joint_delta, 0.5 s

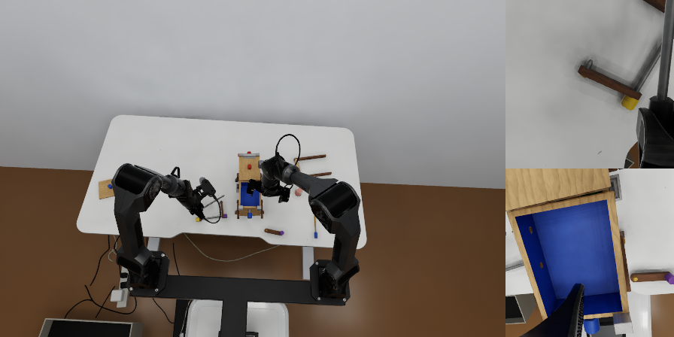R joints 38 107 -66 3 48 43, 272 -81 192, 2 8 -100, -15 -98 -8, 98. L joints -23 111 -36 -26 15 55, 240 180 86, -4 -12 -99, -78 -61 11, 14. Camera -146 -27 1200, 47 0 -89, 5 -100 2

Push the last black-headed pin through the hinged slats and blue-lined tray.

R589604348459589489501 L509453559424519922486
